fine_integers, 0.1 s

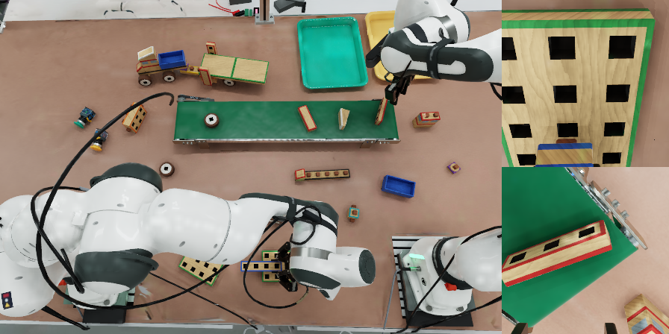R 490 -426 178, -21 -23 -95, 73 -68 0, 48. L -25 -33 57, -1 51 -86, -100 -1 0, 31. Camera -22 4 1024, 31 4 -95, 1 -100 -4
48972,-42575,17773,27364,11950,-4270,4826,-2541,-3324,5721,-19325,19107,5314,3105

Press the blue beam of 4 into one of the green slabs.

48958,-42580,17777,27363,11950,-4271,4800,-2544,-3705,5115,-19343,19156,5239,3
